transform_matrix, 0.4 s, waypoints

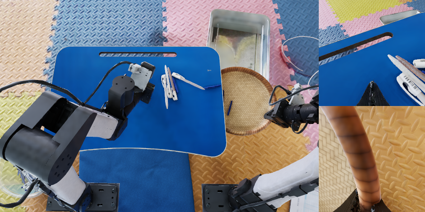R 264 -375 -40, 18 34 -92, -44 -81 -39, 11. L 385 42 39, 81 -41 -42, -47 -88 -5, 0. Camera 56 -4 722, 31 1 -95, 1 -100 -1
right matrix: 0.879 -0.439 0.185 0.264 -0.477 -0.809 0.344 -0.375 -0.001 -0.390 -0.921 -0.040; gripper: 0.011
left matrix: 0.354 -0.468 0.809 0.385 -0.236 -0.882 -0.407 0.042 0.905 -0.047 -0.423 0.039; gripper: 0.000

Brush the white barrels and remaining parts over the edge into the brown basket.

right matrix: 0.878 -0.442 0.182 0.273 -0.478 -0.806 0.348 -0.378 -0.007 -0.393 -0.919 -0.042; gripper: 0.000
left matrix: 0.365 -0.402 0.840 0.390 -0.198 -0.915 -0.352 0.022 0.910 -0.038 -0.414 0.011
